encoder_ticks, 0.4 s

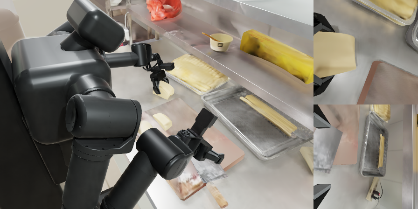R joints 21 -9 -9 -161 -20 80 -1, 356 -216 192, 79 15 -59, 17 -99 -1, 107. L joints -29 44 -27 -73 -11 28 -69, 496 367 23, 18 -35 -92, -89 -46 0, 84. Camera -68 -596 818, 37 68 -63, 88 -47 0
2292,1942,1949,220,1821,2964,2035,107,1720,2552,1746,1214,1921,2362,1261,84

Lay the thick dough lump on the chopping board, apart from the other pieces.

2292,1942,1949,220,1821,2964,2035,107,1725,2563,1750,1177,1923,2391,1251,65
